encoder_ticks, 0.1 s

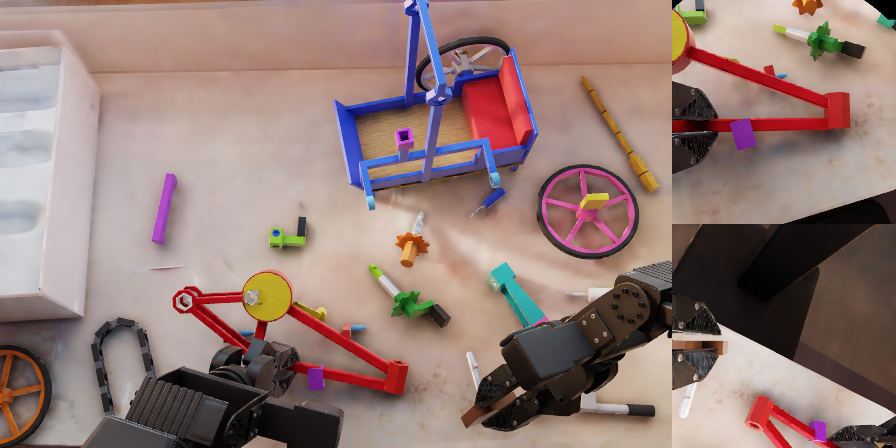R joints -66 -67 101 -122 -21 14 53, 233 -120 75, -34 48 -81, 89 43 -12, 14. L joints -5 51 -61 -137 -54 52 -57, 282 115 29, 32 -24 -92, -91 21 -37, 12. Camera 159 0 909, 32 6 -94, 2 -100 -6
1293,1282,3201,664,1814,2212,2648,14,1988,2633,1358,494,1439,2644,1405,12

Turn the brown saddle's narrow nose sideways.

1325,1223,3173,573,1674,2353,2463,0,1988,2633,1358,494,1439,2644,1405,0
